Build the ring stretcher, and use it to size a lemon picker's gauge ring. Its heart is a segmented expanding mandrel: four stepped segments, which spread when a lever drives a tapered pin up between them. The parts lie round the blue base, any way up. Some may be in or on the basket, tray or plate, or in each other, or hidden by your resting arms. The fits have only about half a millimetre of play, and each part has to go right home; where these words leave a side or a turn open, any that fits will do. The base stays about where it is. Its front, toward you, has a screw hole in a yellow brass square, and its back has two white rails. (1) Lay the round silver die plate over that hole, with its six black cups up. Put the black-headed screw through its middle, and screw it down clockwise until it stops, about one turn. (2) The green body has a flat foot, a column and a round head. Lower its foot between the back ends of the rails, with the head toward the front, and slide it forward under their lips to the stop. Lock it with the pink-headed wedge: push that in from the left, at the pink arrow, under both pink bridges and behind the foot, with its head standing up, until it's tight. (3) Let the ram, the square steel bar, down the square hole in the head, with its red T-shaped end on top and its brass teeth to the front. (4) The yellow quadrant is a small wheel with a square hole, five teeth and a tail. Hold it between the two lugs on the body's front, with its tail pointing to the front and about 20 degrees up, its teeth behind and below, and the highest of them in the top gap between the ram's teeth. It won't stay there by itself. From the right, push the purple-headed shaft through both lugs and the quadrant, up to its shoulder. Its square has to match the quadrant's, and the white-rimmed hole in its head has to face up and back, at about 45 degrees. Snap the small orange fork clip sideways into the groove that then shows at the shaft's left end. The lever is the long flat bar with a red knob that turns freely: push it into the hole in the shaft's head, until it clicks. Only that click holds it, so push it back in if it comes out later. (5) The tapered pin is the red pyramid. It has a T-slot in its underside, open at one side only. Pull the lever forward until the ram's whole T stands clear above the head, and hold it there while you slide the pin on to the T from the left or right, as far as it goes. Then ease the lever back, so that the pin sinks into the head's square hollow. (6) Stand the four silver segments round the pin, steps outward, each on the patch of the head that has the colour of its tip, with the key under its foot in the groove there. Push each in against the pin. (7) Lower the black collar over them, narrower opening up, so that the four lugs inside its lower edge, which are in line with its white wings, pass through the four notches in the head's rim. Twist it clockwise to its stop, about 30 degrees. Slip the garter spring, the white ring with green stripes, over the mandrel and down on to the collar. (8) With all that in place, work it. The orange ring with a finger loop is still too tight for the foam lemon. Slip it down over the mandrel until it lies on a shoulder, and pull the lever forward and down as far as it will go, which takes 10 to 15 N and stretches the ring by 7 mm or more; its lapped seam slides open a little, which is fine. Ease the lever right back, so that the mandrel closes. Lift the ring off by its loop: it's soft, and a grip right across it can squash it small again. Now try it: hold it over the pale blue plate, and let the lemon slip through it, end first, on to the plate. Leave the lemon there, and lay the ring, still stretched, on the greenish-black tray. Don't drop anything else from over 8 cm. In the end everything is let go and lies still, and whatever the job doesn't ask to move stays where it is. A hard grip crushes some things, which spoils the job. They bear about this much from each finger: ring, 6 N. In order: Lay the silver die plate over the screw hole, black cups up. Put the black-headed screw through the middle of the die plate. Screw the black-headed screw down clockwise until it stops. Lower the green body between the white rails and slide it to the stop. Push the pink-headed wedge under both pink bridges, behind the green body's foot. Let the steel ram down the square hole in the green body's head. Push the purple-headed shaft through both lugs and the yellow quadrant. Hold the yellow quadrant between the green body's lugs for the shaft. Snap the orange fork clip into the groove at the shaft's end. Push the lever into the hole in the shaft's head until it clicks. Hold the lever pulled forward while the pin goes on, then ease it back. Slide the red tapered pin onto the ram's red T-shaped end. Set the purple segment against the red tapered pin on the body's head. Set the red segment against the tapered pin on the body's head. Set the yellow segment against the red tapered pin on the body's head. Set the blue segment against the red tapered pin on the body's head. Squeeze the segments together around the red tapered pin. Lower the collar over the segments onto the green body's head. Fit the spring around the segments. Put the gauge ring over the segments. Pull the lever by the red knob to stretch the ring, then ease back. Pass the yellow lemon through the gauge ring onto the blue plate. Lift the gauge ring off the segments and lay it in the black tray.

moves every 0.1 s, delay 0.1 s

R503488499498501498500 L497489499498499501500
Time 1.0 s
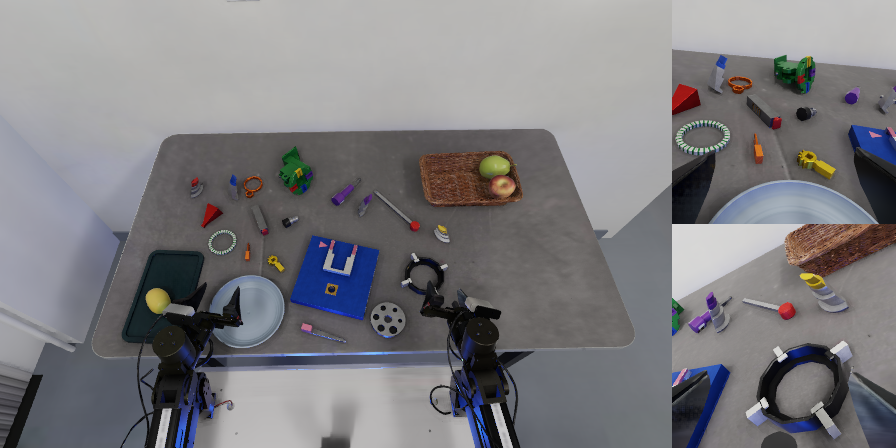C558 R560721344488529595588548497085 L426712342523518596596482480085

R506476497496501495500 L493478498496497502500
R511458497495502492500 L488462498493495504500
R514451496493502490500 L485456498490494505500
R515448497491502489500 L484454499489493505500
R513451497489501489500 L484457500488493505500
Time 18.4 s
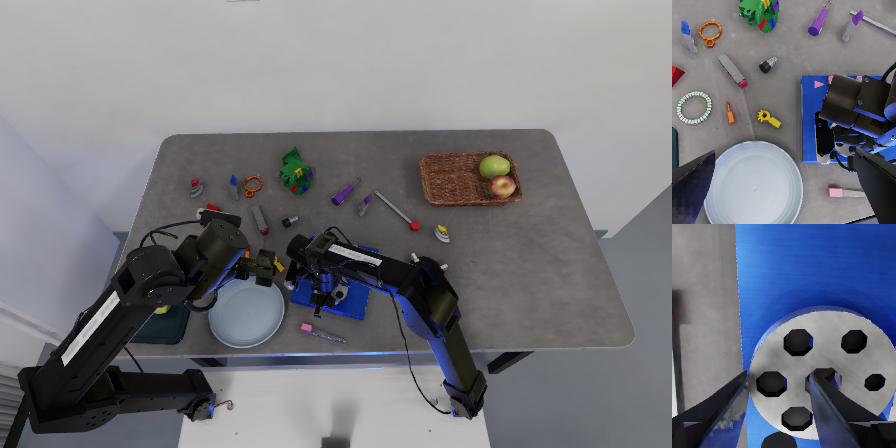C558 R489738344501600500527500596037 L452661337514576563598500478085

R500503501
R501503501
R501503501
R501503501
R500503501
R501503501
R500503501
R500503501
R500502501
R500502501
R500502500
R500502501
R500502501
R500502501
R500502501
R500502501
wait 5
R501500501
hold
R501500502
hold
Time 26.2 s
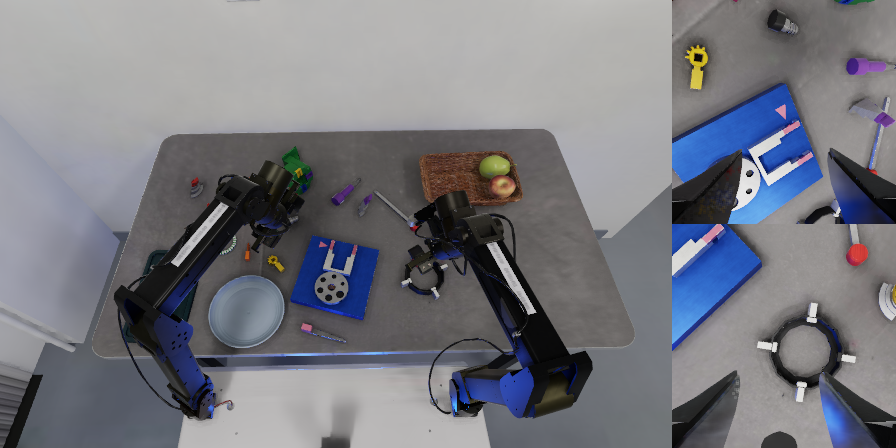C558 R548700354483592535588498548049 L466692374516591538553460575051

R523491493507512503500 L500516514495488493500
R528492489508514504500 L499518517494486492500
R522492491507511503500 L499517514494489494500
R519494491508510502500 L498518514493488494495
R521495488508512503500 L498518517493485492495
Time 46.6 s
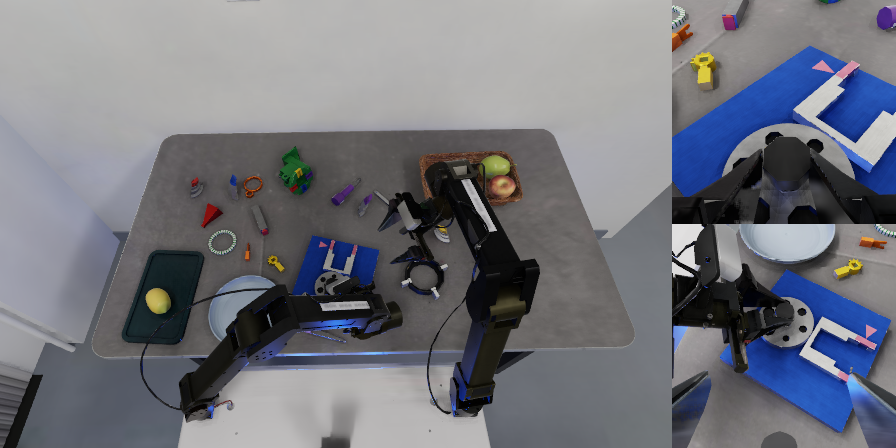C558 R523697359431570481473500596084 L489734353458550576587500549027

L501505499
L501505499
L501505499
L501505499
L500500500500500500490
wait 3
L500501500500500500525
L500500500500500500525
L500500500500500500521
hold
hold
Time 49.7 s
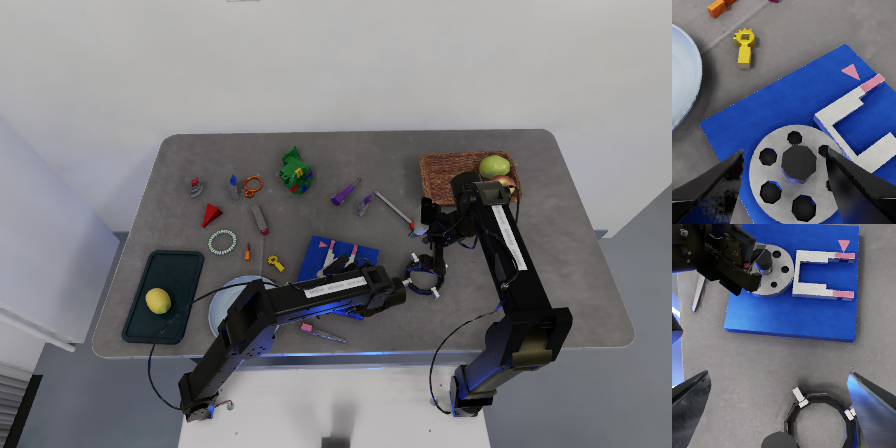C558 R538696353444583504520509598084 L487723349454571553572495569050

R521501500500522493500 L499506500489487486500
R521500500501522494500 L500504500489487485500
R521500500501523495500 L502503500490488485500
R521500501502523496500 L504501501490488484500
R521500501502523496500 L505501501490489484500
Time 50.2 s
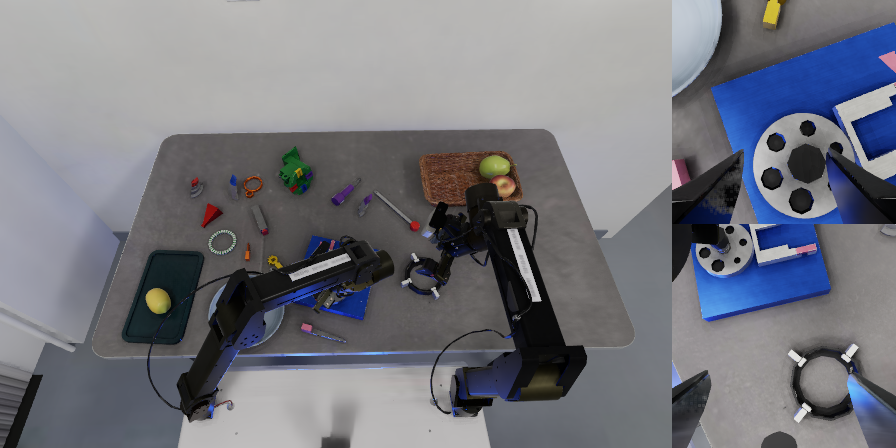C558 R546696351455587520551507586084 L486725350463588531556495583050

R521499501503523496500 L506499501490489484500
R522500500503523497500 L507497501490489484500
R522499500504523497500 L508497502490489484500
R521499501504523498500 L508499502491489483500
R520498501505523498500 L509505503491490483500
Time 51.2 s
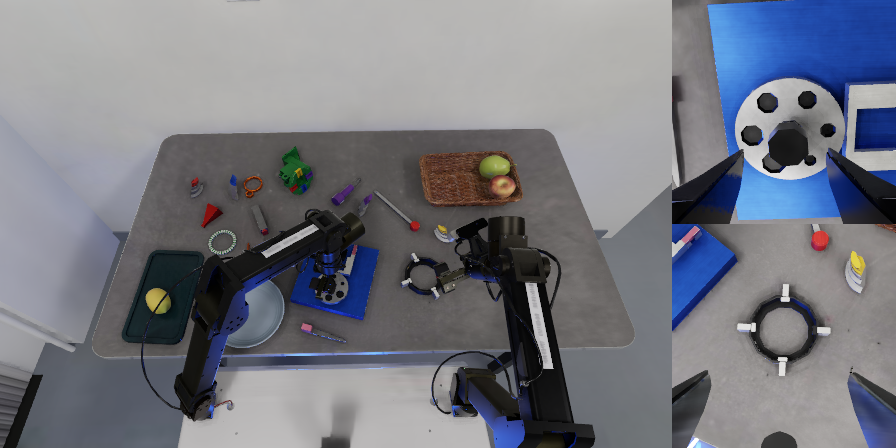C558 R561697346479586546592502539084 L489728352498600500527501596050

R512497503505512499500 L503500500
R513497503505513499500 L502499500
R513496503505512499500 L502499501
R511496504505510499500 L502499501
R510496504505509499500 L502499500
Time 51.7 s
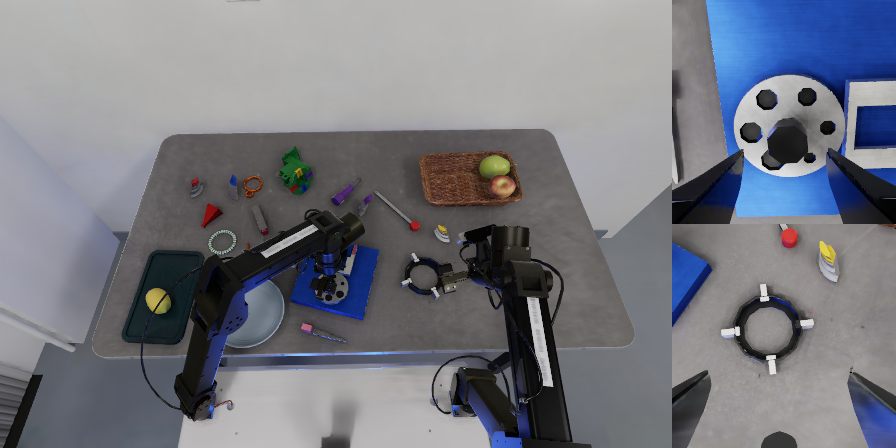C558 R564697344486585551597502524084 L490728352499600500527500596050

R508496504504506499500 L502499501
R507496505503504499500 L502499501
R505496505503503498500 L502499501
R504496505503502498500 L502499500
R504496505503502498500 L502499501
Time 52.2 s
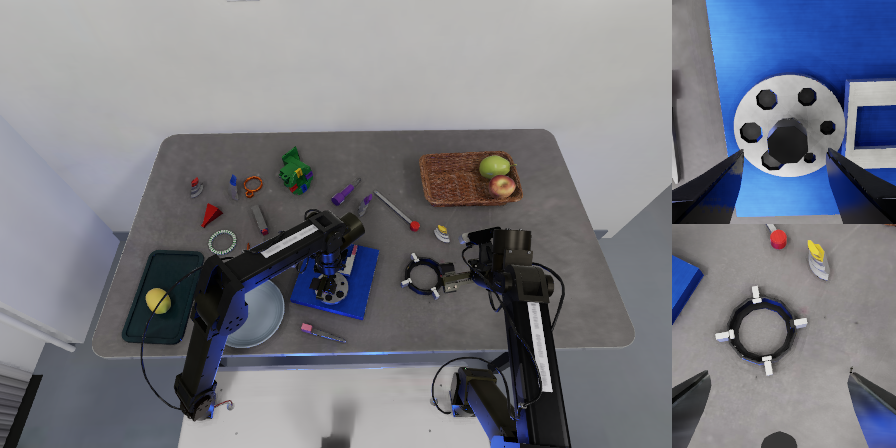C558 R565697344488584553598502519084 L490728352499600500527500596050

R505496506503502498500 L502499501
R505497506503502498500
R505497505503502498500
R505496505503502498500
R505496505503502498500
R505496505503502498500
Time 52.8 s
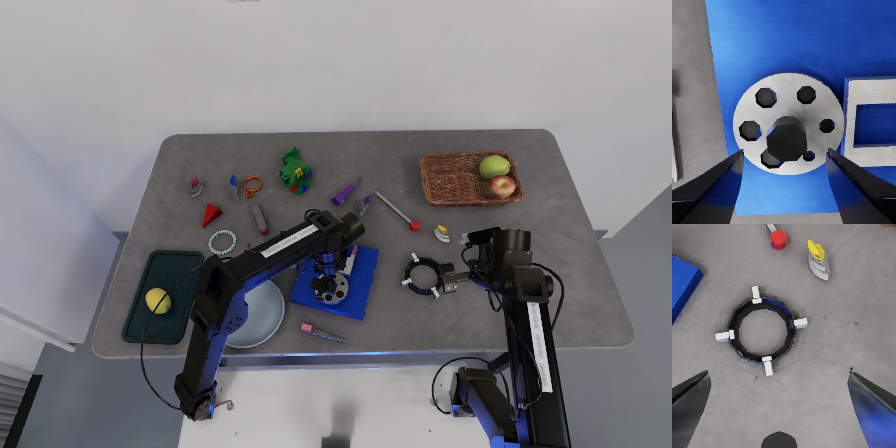C558 R565697344488584553598502519084 L490728352500600500527500596050

R505496505503502498500
R505496505503502498500
R505496505503502498500
R504497504
R502498502
R501499501
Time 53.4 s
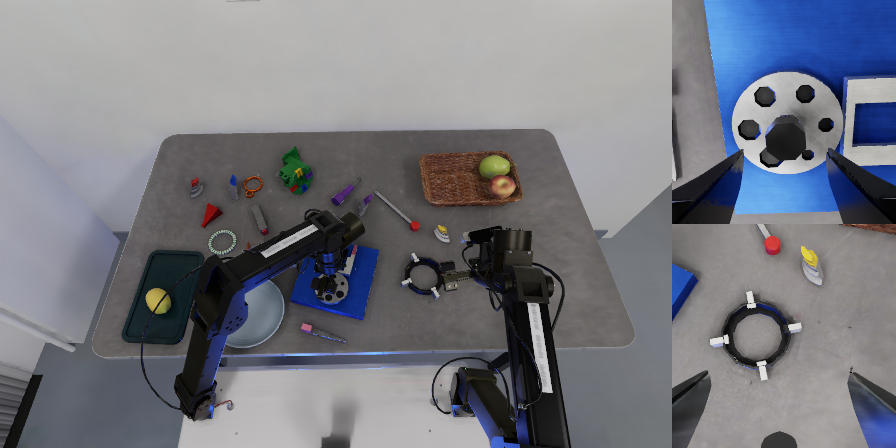C558 R566697345490583555598500518084 L490728352500600500527500596050

hold
hold
L499505500
L499510500499500499500
L499509500
L499508501
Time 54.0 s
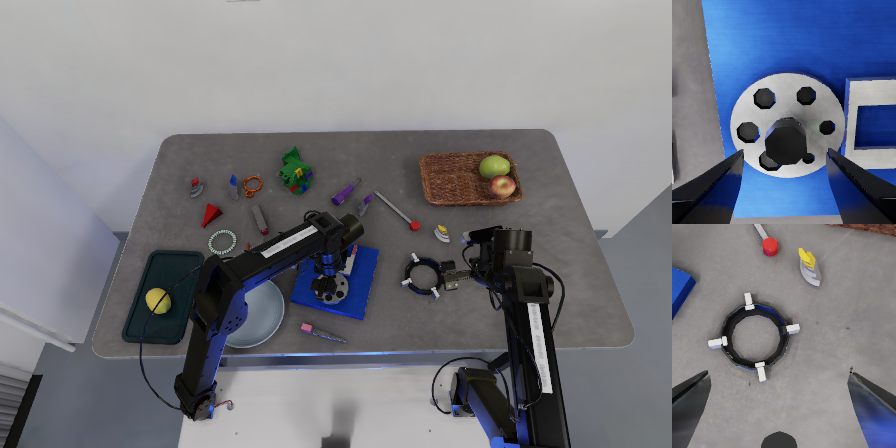C558 R567696345490583556598500517084 L490729352501600500526500597050

L500509500
L499510499
L499511499
L499510500
L500509500
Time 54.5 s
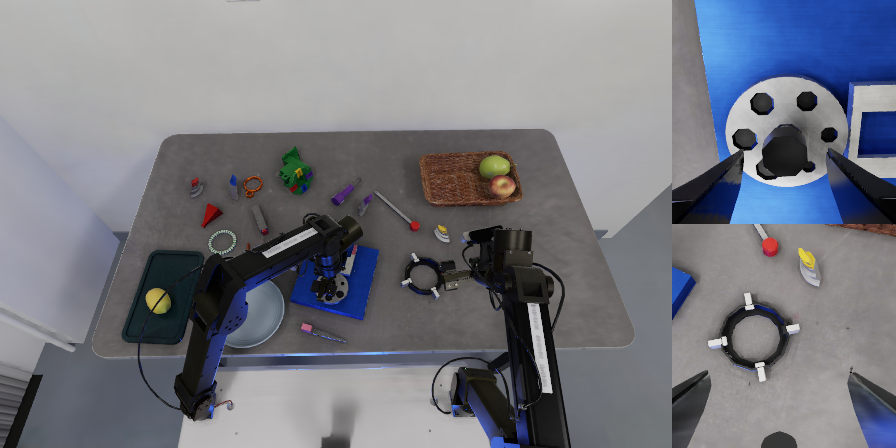C558 R567696345490583556598500517084 L490732352502600500526500597050

L499507500
L499506499
L499505499499501501460
L499504499499500501460
L499504498499500501462
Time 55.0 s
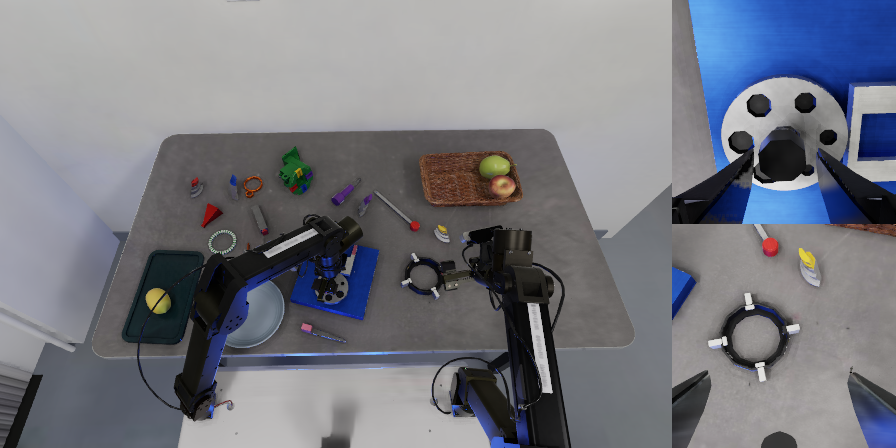C558 R567696346490583556598500517084 L490733353502600500526499597032

L499504498499500501473
L499504499499501501473
L498504499499501501473
L498504498
L499504499
L499504499
L499504499
L499503499
L499503499
L498503499
L498503499
L499503499
L498503499
L498503499
L499503499
L498503499
L498503499
L499503499
L498503499
L498503499
L498503499
L499503499
L498503499
L498503499
L499503499
L499502499
L498502499
L498502499
L499502499500523501490
L499503499501545501490
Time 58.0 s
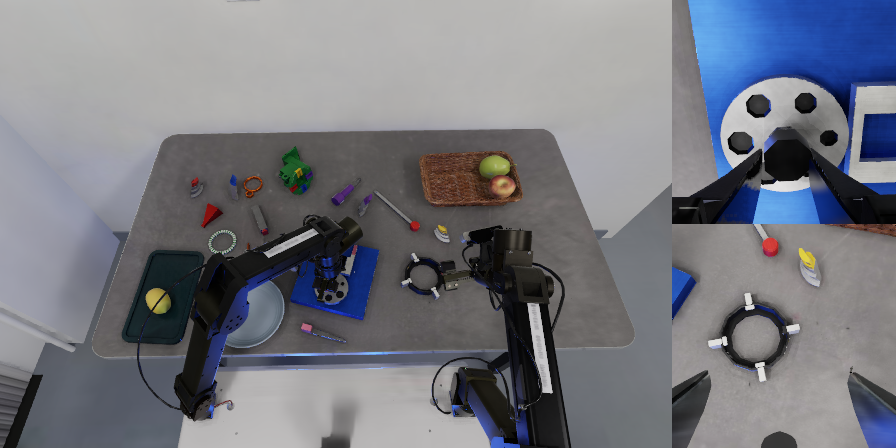C558 R567696346490583556598500517084 L490734352502600499530500595027

L498503499501559501490
L498503500501563501490
L498503501502564501490
L498503501502564501490
L499503502502564501490
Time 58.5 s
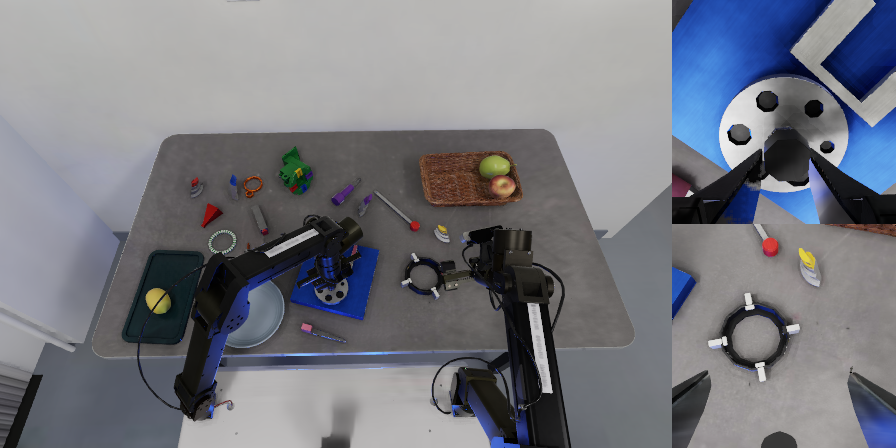C558 R567696346490583556598500517084 L490734352502600498592498538027

L499503502502564501490
L499503502503565501490
L499503502503565500490
L500502503503565500490
L500502503503564500490
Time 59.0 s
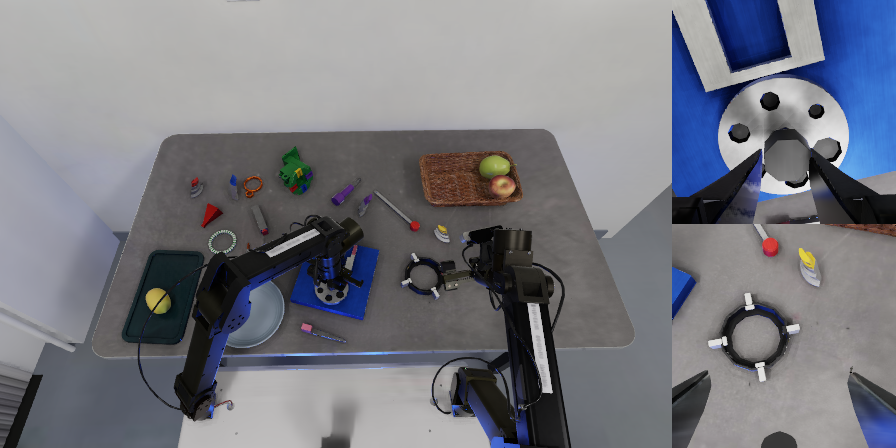C558 R567696346490583556598500517084 L490735351501600498583498444027

L501502503503564500490
L501502503503564499490
L502502503502565499490
L503502502502565499490
L503501502502564499490
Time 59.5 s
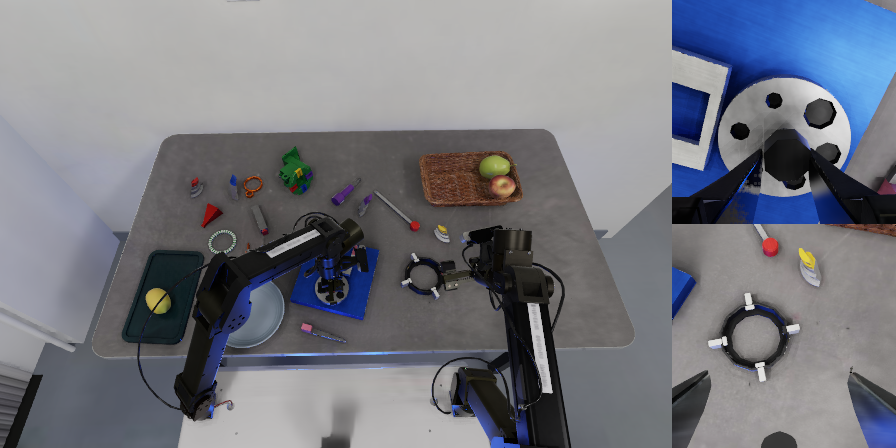C558 R567696346490583556598500517084 L489735352500600499500499400027

L503501502502564499490
L503502501502565499490
L503502501502565499490
L502502501501564499490
L502502500501564499490
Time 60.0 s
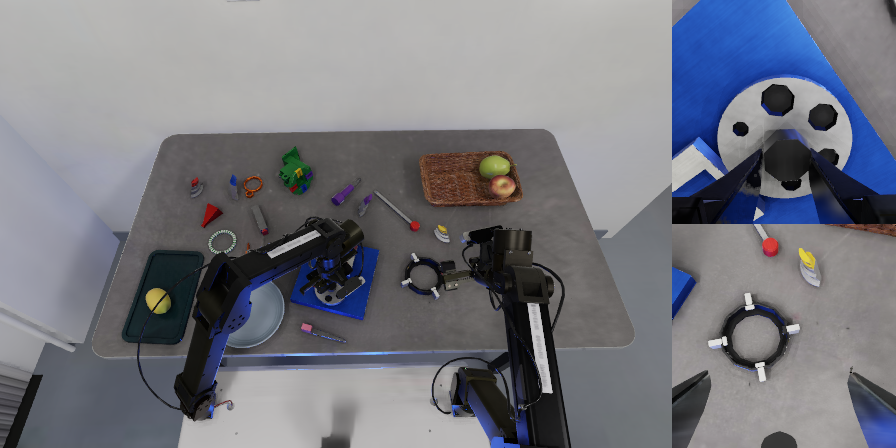C558 R567696346490583556598500517084 L489736352500600500417500445027

L502502499501565499490
L502502499501565499490
L502501499500565499490
L502502498500565500490
L501501498500542500490
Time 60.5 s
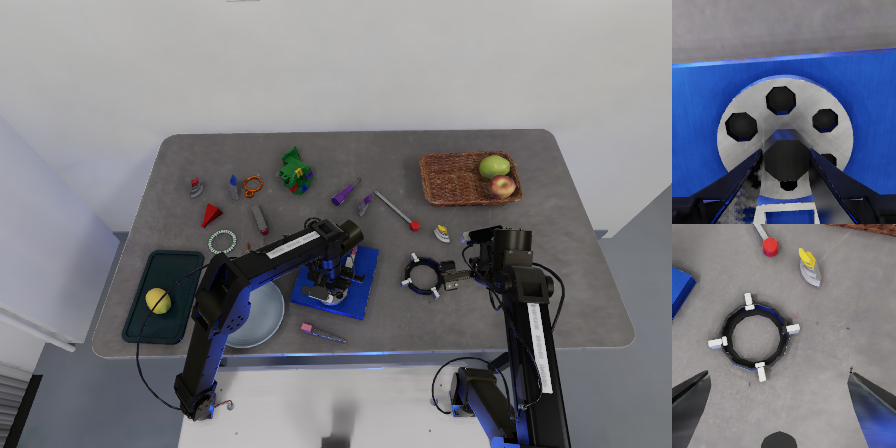C558 R567696346490583556598500517084 L490736353501600501408501539027

L500502498499519500490
L500502498499505500490
L500503498
L500500500500500500490
hold
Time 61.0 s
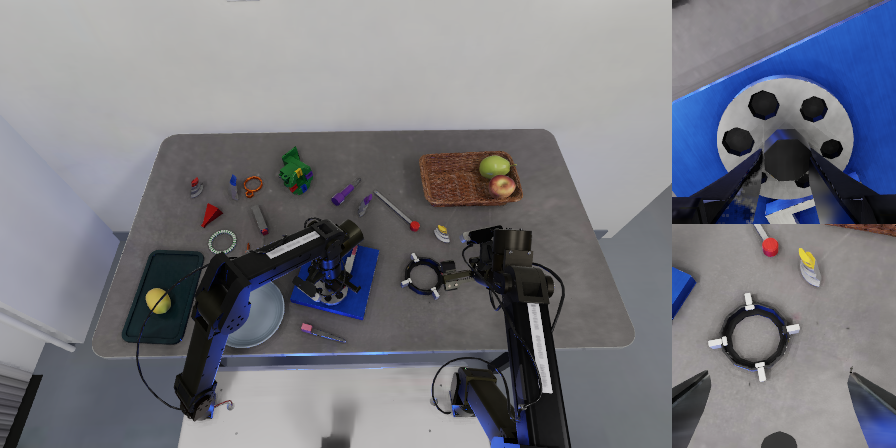C558 R567696346490583556598500517084 L490736353501600501421501562027

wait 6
L500500500500500500515
L500500500500500500515
L500500500500500500513
hold
hold
hold
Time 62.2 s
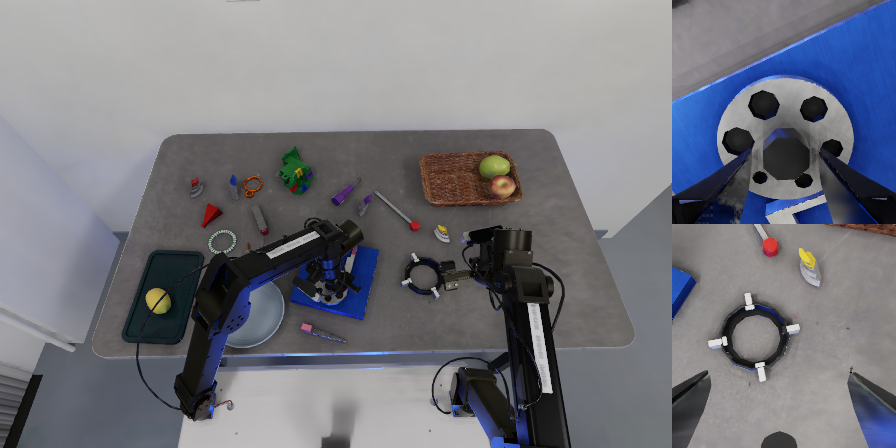C558 R567696346490583556598500517084 L490736353501600501421501562040

hold
L500500500499478500500
L500500500499455500500
L500501500499441500500
L499501499498437500500
L500501499498436499500
L500500498498436499500
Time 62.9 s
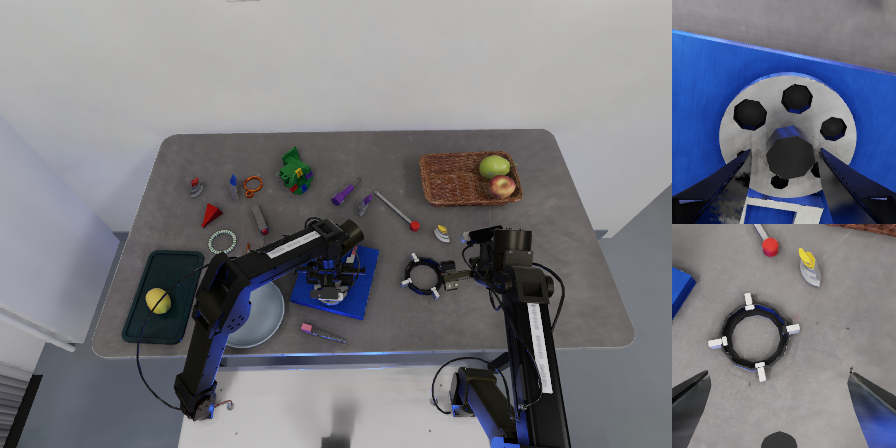C558 R567696346490583556598500517084 L490736353501600501400501495040

L501500498498436499500
L501500499498436499500
L501500499498436499500
L501501499498436499500
L501501499498436499500
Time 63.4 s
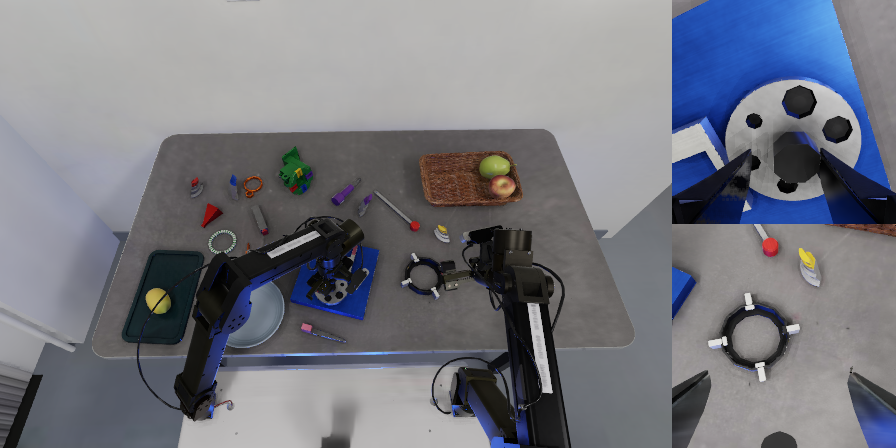C558 R567696346490583556598500517084 L489736353501600501449502414040

L501500499498436499500
L501500499499436499500
L502500500499436499500
L502500500499436499500
L502500500499436499500
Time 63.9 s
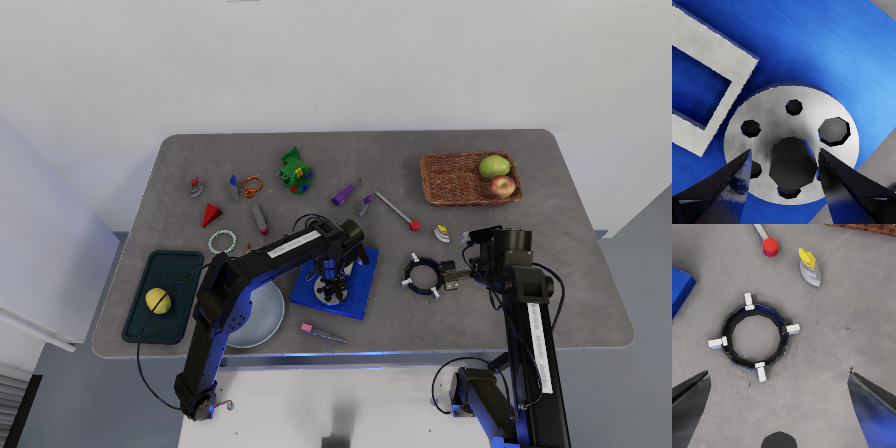C558 R567696346490583556598500517084 L489736353500600501543501410040

L502500501499436499500
L502500501499436499500
L501500501499435499500
L502500501499435498500
L501500501499436499500
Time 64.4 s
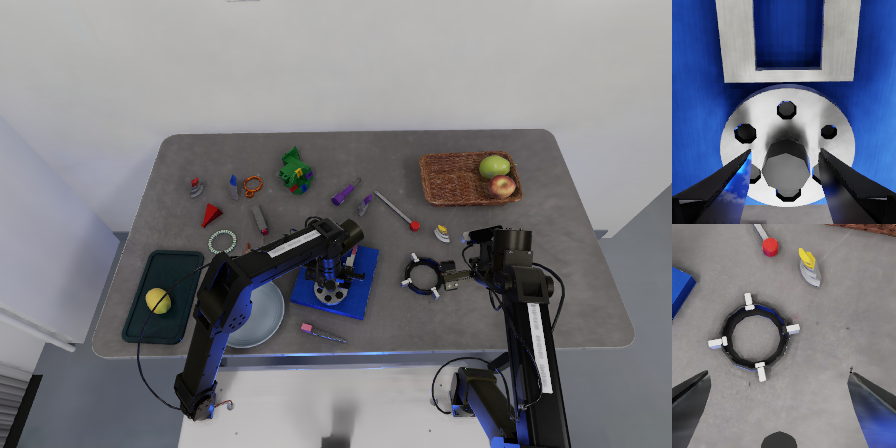C558 R567696346490583556598500517084 L489736352500600500599500485040

L501499502500436499500
L501499502500436499500
L501499502500436499500
L501497502500458499500
L501496502501480499500
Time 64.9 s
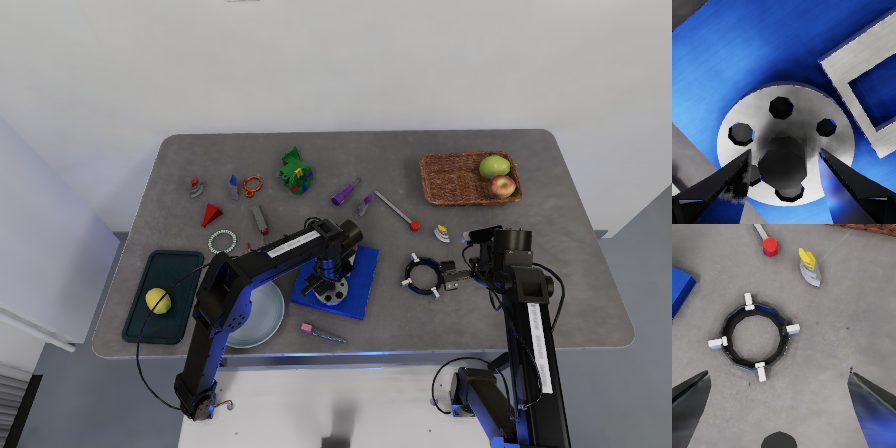C558 R567696346490583556598500517084 L490737352501600499570500572040

L500496502501494500460
L500497502501499500460
L500498502501500500473
L500498502501500500474
L500498502501500500474
L500498502
L500498502
L500498502
L500498502
L500498502
L500498502
L500498502
L500498501
L500499501
L500499502502522500490
L500500502502545500490
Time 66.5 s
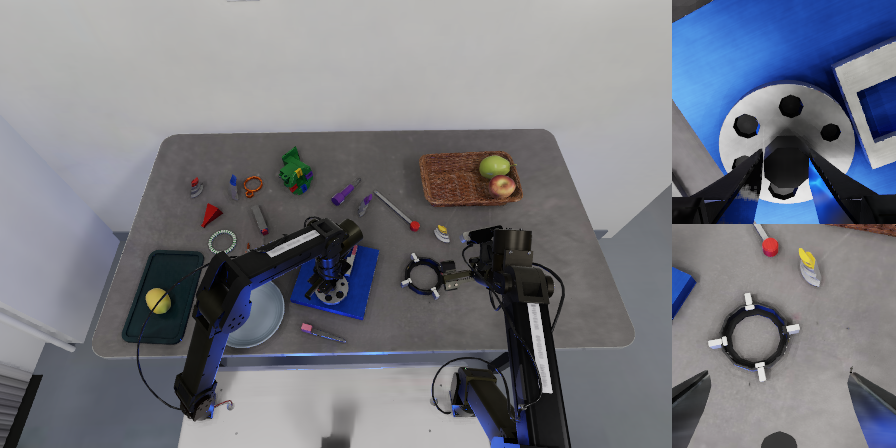C558 R567696346490583556598500517084 L490736352501600499564501576027

L500502502502559500490
L500503502503563500490
L501504502503564500490
L500505502502565500490
L500505502502565500490
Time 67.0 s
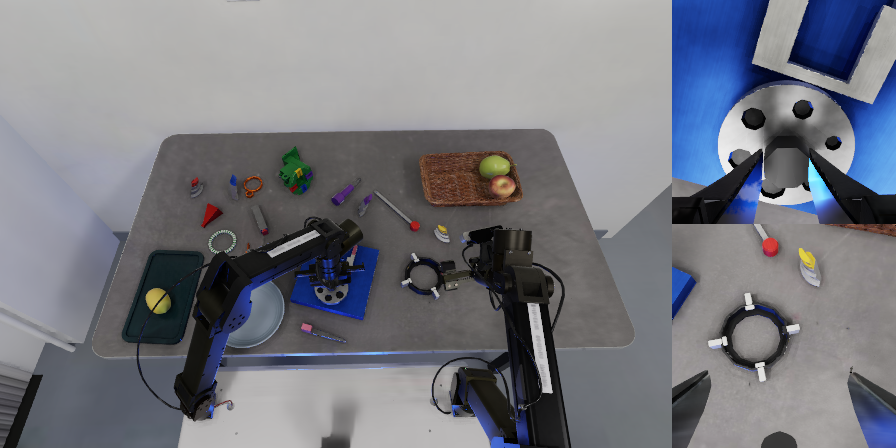C558 R567696346490583556598500517084 L490737352501600499600499500027

L501506502502565500490
L501507502503564501490
L501508502503564501490
L501508502503565500490
L501507502502565500490
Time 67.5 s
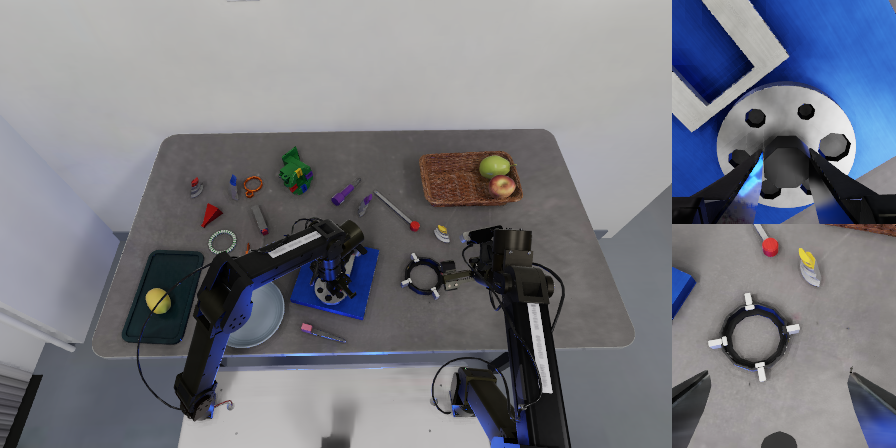C558 R567696346490583556598500517084 L490737352501600500556499417027

L501506502502565500490
L501506502502564501490
L501506502502564500490
L501506502502564500490
L501506501502565500490
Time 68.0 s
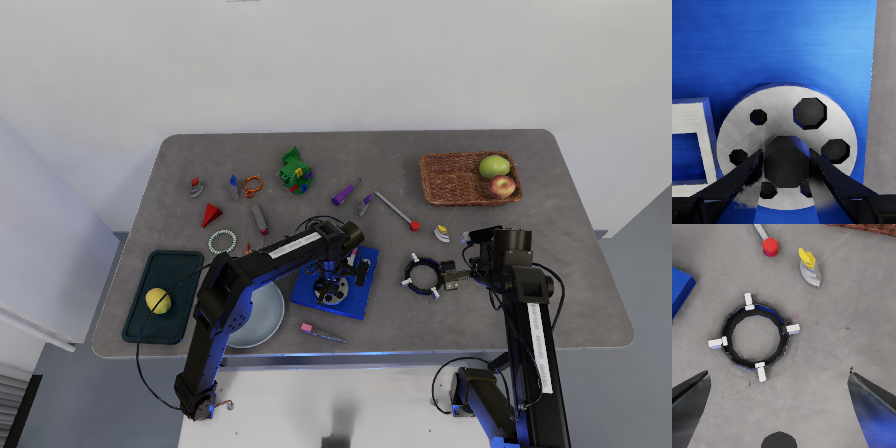C558 R567696346490583556598500517084 L490738352501600500462500408027

L501506501502565500490
L501505501502566501490
L500500500500500500472
L500500500500500500471
L501501500500500500471
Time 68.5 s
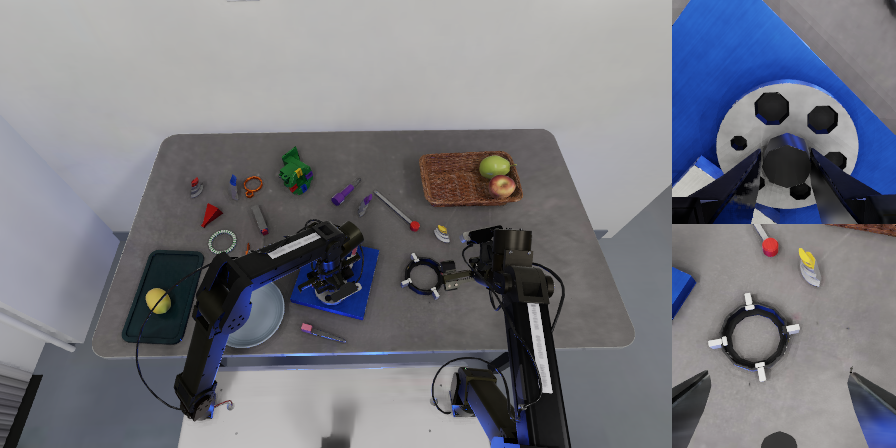C558 R567696346490583556598500517084 L489738353501600501415501448029

L500501500500506500490
L501501499499503499514
L501501499499502499514
L501501499499501499512
L502501497
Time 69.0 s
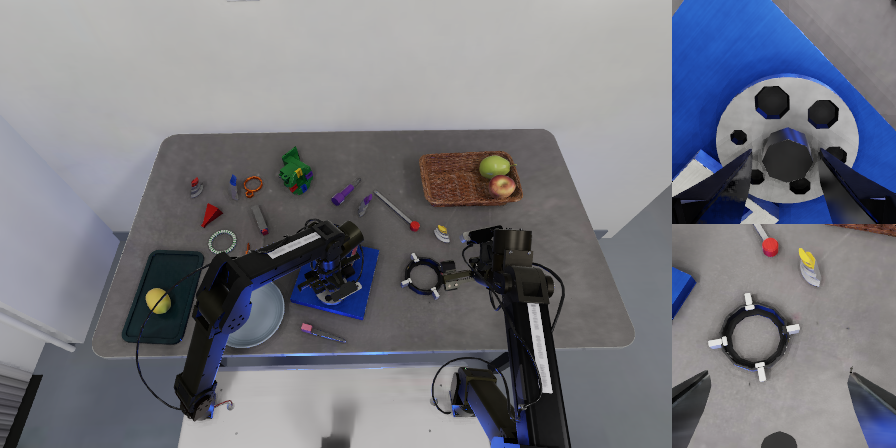C558 R567696346490583556598500517084 L489738353500600502414501449040

L502501497
L502502497
L502502497
L501502497498478499500
L501502497498456499500
L501502496497441498500
L502502496497437498500
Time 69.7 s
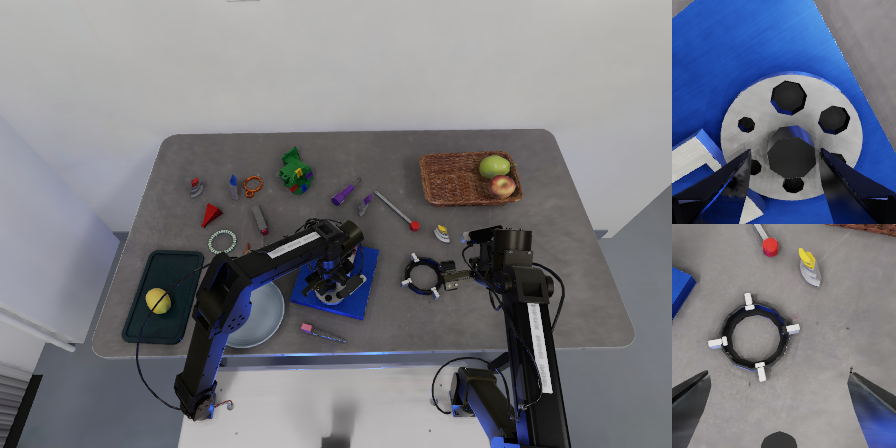C558 R567696346490583556598500517084 L489737354500600503434502425041

L502503496497436498500
L502503496497436498500
L502504496497436498500
L502504496496436498500
L502502497497459498500
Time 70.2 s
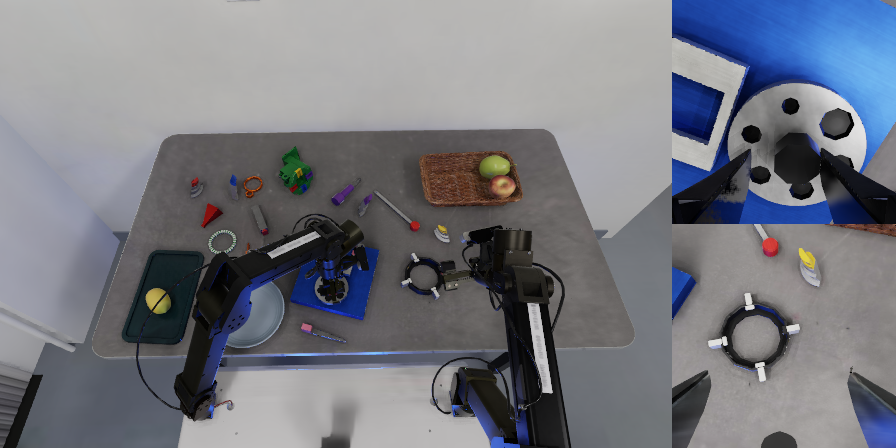C558 R567696346490583556598500517084 L489737353500600503526503403041

L502501497498481499500
L502502497498495499460
L502502497498499499460
L500502501500499500472
L500502501500499500472
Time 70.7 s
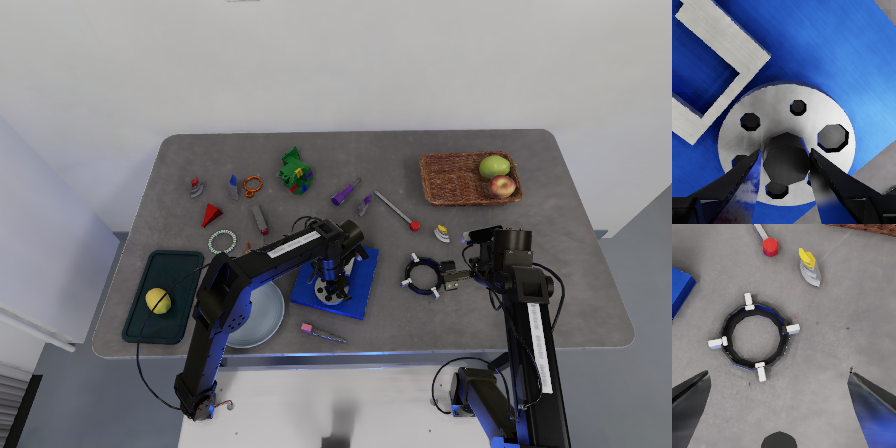C558 R567696346490583556598500517084 L490737352501600500550499413029

L500502502501499500472
L500502502
L500503501
L500503501
L500502501
L500502502
L500503501
L500503501
L500502502
L500502501
L500503501
L500503501
L500502501
L500503502
L500503502
L500502501
L500502501
L500502501
L500503501
L500503501
L500502502
L500502501
L500502501
L500502501
L500502502
L500502502
L500502501501523500490
L500503501501545500490
L500500500500500500490
L500500500500500500490
hold
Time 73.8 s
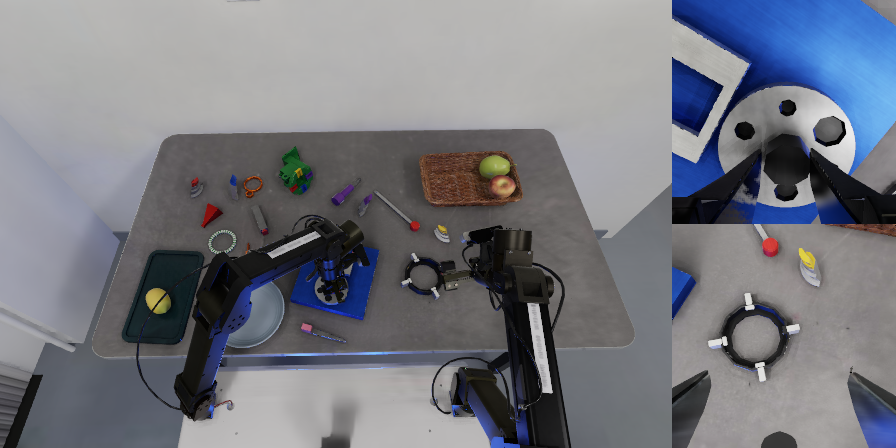C558 R567696346490583556598500517084 L490737352501600500533500406028

L499500500500505500490
L499500500500502500517
L499500500500502500517
L500500500500501500515
L502501497
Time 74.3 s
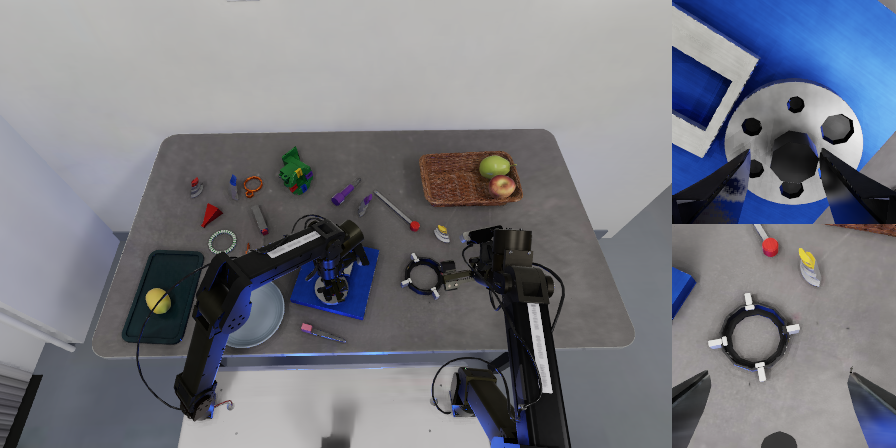C558 R567696346490583556598500517084 L489737353500600502532502405043

L502500497
L502500497
L502500497
L503500497
L503500497
L502500497
L502500497
L502500497
L502500497
L503500497
L502500498
L501500498
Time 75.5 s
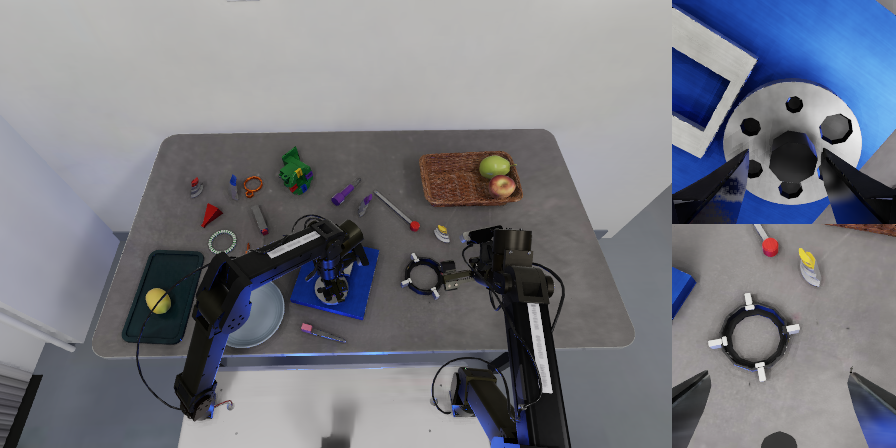C558 R567696346490583556598500517084 L489737353500600501532501405044

L501500498
L502500499
L502500499
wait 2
L501495499
L501489499
L500481499
L500477498
L499482498
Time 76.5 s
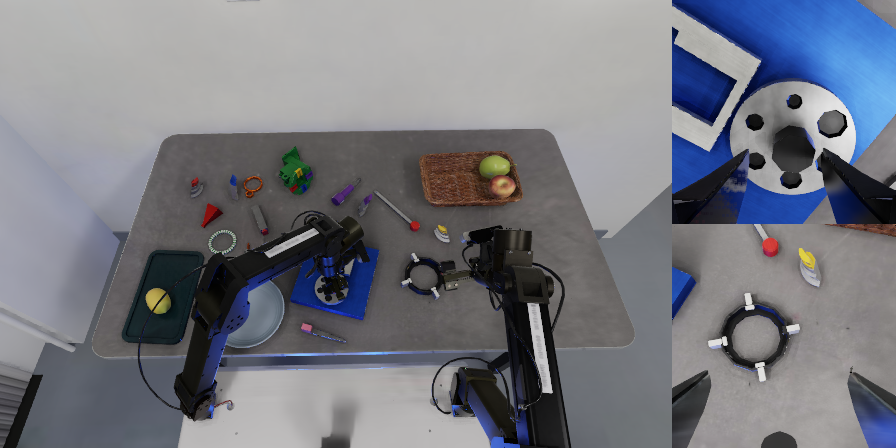C558 R567696346490583556598500517084 L489732353501600502532501405044

L498489497
L499496497
L500498498
hold
hold
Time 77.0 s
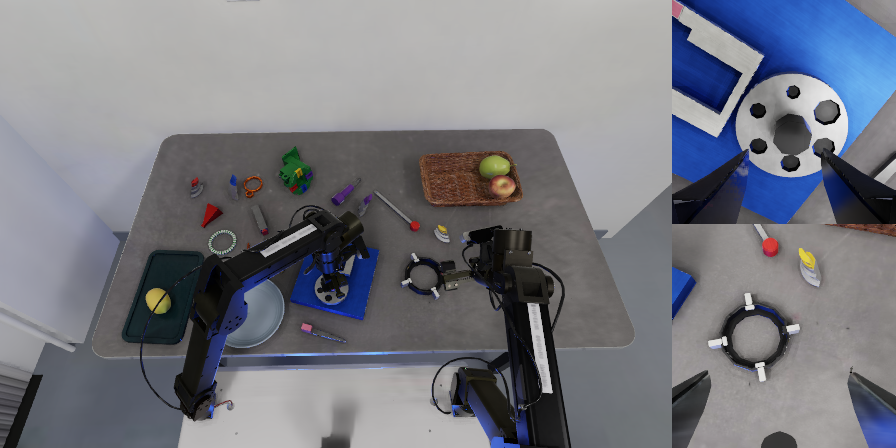C558 R567696346490583556598500517084 L489728353501600501532501405044

hold
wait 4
L502502509500497497500
L504503518500494493500
L506505530501491489500
L507506538502489487500
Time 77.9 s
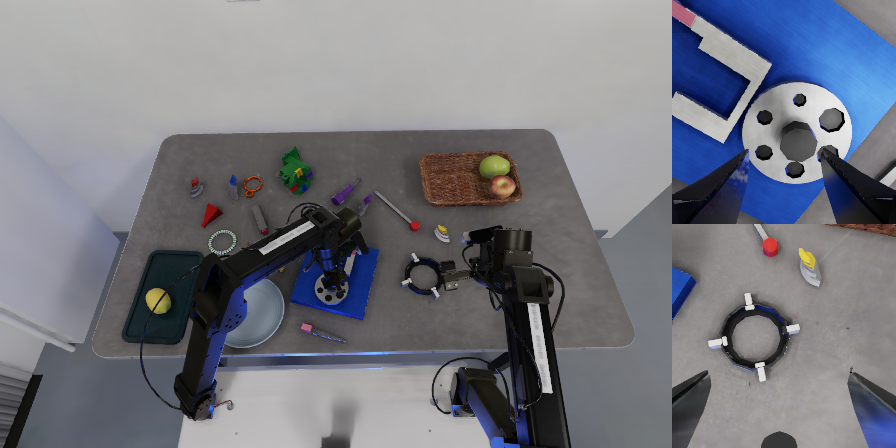C558 R567696346490583556598500517084 L490728356506600501535499406044

L507505530502492490500
L505504530503492489496
L504503534503491488500
L503503533503491489500
L500503535503491489500
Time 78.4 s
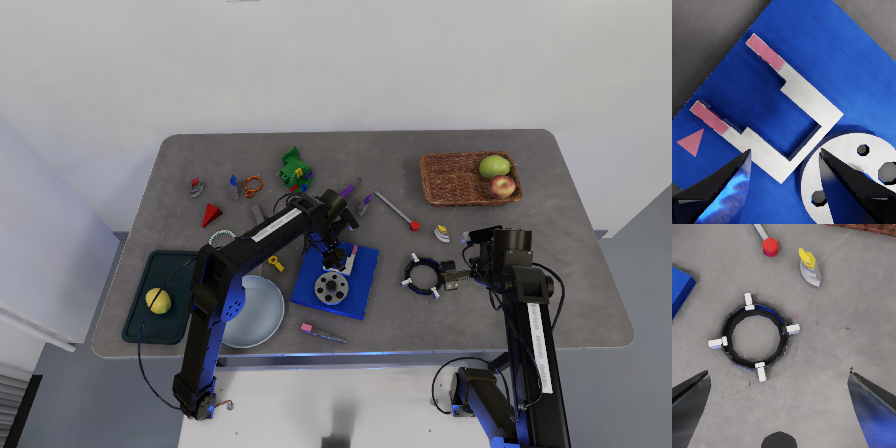C558 R567696346490583556598500517084 L491730371523597507548495413041

L501501537503492488500
L501500535504493488500
L496499537504492489500
L495498538505492488500
L495499537504492488500
